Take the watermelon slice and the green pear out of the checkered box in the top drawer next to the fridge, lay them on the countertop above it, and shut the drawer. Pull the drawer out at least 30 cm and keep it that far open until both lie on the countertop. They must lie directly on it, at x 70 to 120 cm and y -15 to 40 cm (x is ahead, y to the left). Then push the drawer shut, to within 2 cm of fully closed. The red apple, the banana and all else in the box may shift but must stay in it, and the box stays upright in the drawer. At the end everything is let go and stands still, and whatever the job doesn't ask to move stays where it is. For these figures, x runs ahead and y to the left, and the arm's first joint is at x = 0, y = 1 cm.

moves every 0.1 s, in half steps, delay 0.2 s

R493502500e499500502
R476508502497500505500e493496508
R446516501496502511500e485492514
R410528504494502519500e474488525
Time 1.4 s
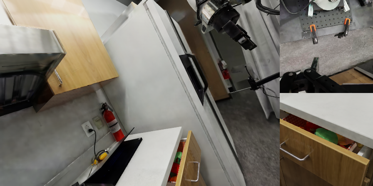C504 R598518347505594466425481437084e657454270

R374540506491504527500e463484536
R348552508488508532500e454480548
R329560508484512537500e445480556
R316566512483518538500e436480563
R310572518480526539500e427482567
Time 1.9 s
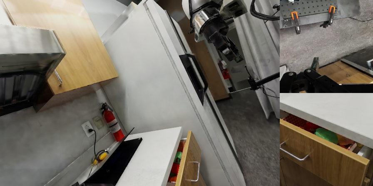C504 R580523347490592462426468440084e652452275

R308578526480532539500e421486570
R314586534479540536500e416490574
R325596545481548533500e412496574
R342608555481554529500e409502575
R366620561481560521500e408508572
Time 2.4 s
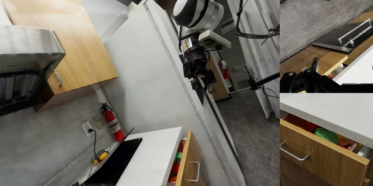C504 R541538352458579456427441464084e637450288

R392634567483564513500e408514572
R420646572485568505500e410518568
R450656571487568499500e413524563
R480660567488568493500e418528559
R507660560489566487500e424530553
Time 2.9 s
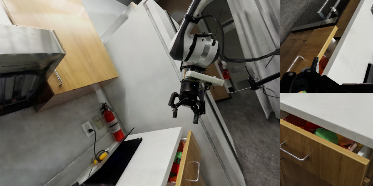C504 R520562363436570470426433502084e621452301

R528654548490562481500e429530547
R541644537493556480500e437530538
R550626526494548478500e445528531
R550606517496540479500e456524525
R543580509498532483500e468518516
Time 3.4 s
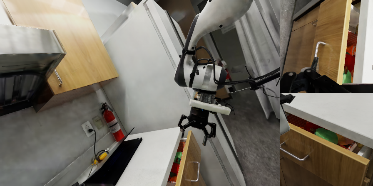C504 R524588372435575489426441534084e609456309

R530550503500522488500e479512509
R518524501501512494500e490504501
R509508500502506497500
R504498500
R504496500
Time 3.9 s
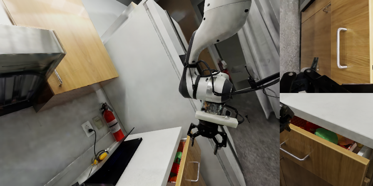C504 R530602373441580496428449547084e603460313

R503496499
R503496499
R503496499
R503496499
R503496499
R504496498
R504496498
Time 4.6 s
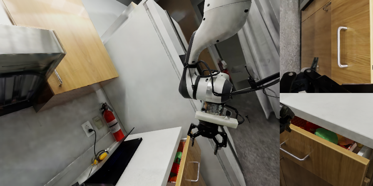C504 R530602374441581497428449548084e602460313

R504496498
R504496498
R504494498
R493512500502500501460
R481528501502500501460
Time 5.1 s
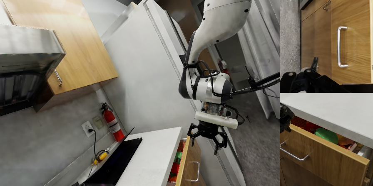C504 R530602373441581498428449548084e602460313

R468550504502498501460
R458570508500498500460
R448584514501498498467
R443590518501498498476
R445586519501498498486
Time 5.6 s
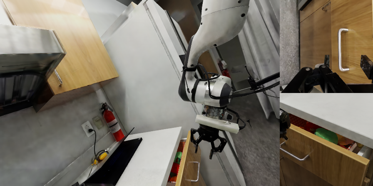C504 R527607372440580498429448548042e598463315

R450578520
R455566518
R459556516
R463548513
R464546511
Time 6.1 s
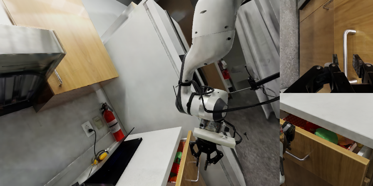C504 R520618373441581498429449548027e589471320

R469538510
R475530511
R482522511502498501473
R485516510502498501473
R488514509502498501475
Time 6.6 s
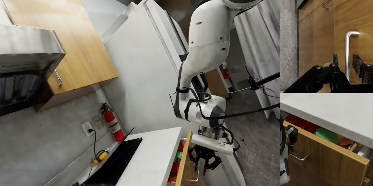C504 R517623373441581498429449548026e585475322

R491512508500500500485
R495516504500500500492
R495516504500500500492
R495516504500500500492
R495516504
R495516504
R495516504
R495516504
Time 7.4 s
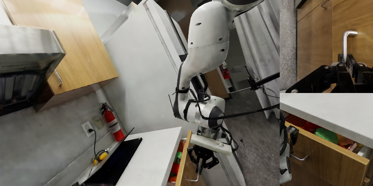C504 R516623374441580499429448548008e585475322

R518516489
R537516475
R562516460
R588514442
R603514432495498497492
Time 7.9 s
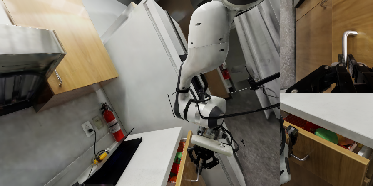C504 R516623374440580500430446547008e586474322

R617514424493498496492
R623514418493498496492
R618514422493498496492
R621514422493498496492
R621512422493498496492
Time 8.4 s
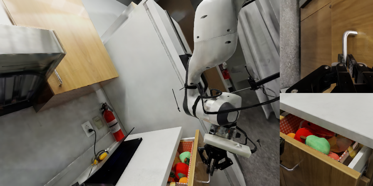C504 R527623367440580501430446547008e589471320

R616512426495498497492
R617512424495498497492
R620512423
R613512427
R616510426
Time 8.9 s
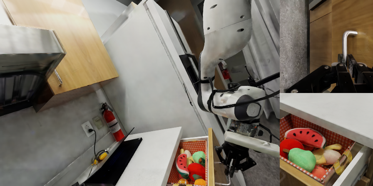C504 R541623357440580500429447547008e595465317

R617510424
R612510428
R611510430
R611510430
R601510436
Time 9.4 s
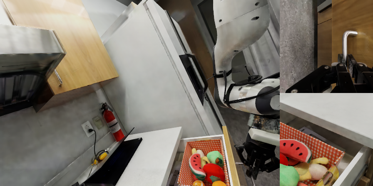C504 R557623347440580499429447547008e601461315

R594510441
R571510456
R552510470
R530510485498500496516
R515510495497500498516
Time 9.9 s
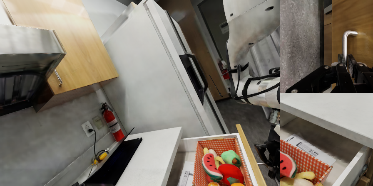C504 R568623340440580499429447547008e605459314

R508510498497500498515
R498506503498500499507
R508482507
R518462508
R527434509498500499500
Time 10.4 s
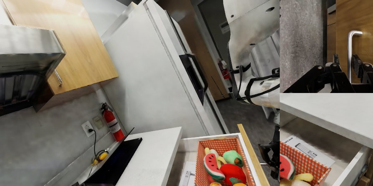C504 R570624339441581498428449547024e606459314

R533408510
R524372511494502490500
R507346511494502483500
R482328520493504475540e689454315
R475358511498504483540e653470346
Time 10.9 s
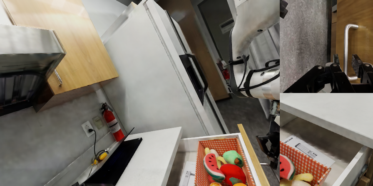C504 R575614342448585495424456547024e617454305

R465354512498504476539e636486338
R452364528497504468530
R443374548494504462520e534500404
R438404557492506461511
R434434566491506460500
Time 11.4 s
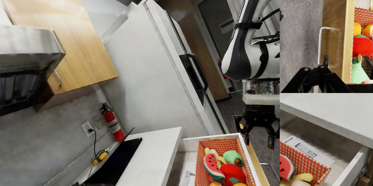C504 R567592346460591493417468546064e633449287

R435464569489506464500
R458492550488506472500
R457510551488506472500
R455516555488504472500
R448512558489502471500
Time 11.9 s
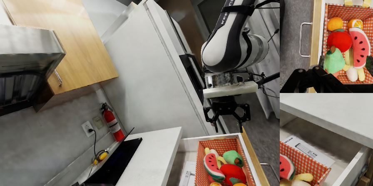C504 R554581356475597492414482548066e629449286

R455510550491502476500
R462510547490504478500
R471510543491504479500
R477506540493504480500
R482504536495504481500
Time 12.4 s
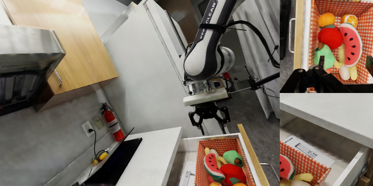C504 R544582364486598488412493548066e620451298

R489504531495504481500
R494504527496504484500
R499504522496504484500
R500502521497504485500
R502502520497502485500
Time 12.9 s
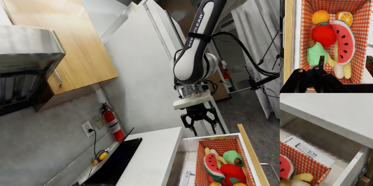C504 R539582369490599487412498548066e615453305

R501502519497502485500
R505502515497502485500
R509502512498504487500
R513502510500504488500
R517502507500504488500
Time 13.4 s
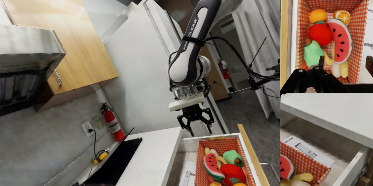C504 R537582370493599486412501548066e613454308

R518502505500504488500
R519502504499504490500
R519502504499504490500
R519500504499504490500
R519500504499502490500
R519500504499504490500
R519500504499502490500
R519500504499504490500
R519500504499504490500
R513524505504502489500
R506548506508500486500
R499574506513498485500
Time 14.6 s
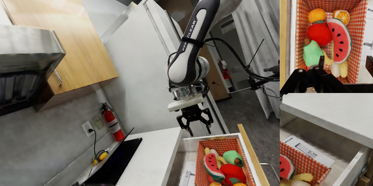C504 R536582371494599486412501548066e612455309

R493596505518498485500
R489604503520496486500
R494608503517498487500
R499606506513500489500
R506594510509502492500
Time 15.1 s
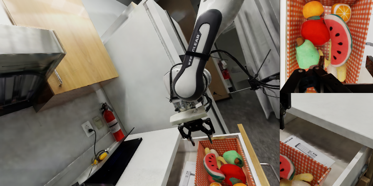C504 R533596371499600494411502545066e606459315

R509584512507502492500
R510574515504502493500
R510562515504504493500
R507556516504504493500
R505554515506504494500
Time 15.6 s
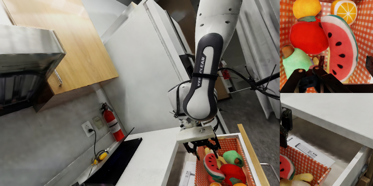C504 R532611370501600496410502544066e600465321

R505554515506502494500
R504542514505502496500
R504530514503502495500
R503518515505502496460
R503512515505502496460
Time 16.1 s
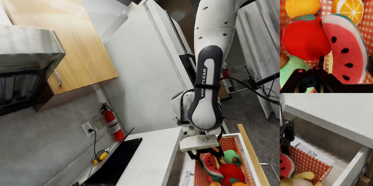C504 R532619370501600496410503544066e596469325

R504508514505502496460
R506508513503502495460
R509508512504502493460
R510506510504502493460
R510506510504502493460
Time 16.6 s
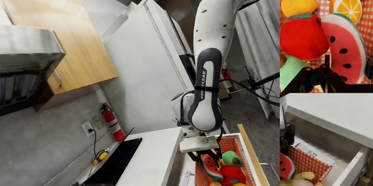C504 R531620371501600497410502544050e595470326

R510506510503502495490
R510506510503502495490
R510506510503502495490
R510506510503502495490
R510486510503502495490
R510464510503502495490
R507426508
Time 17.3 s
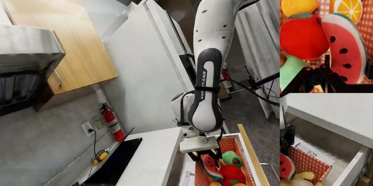C504 R532620371501600497410502544050e596469325

R508390507504502498490
R499362511
R491348508
R478348510500502500490
R467356513
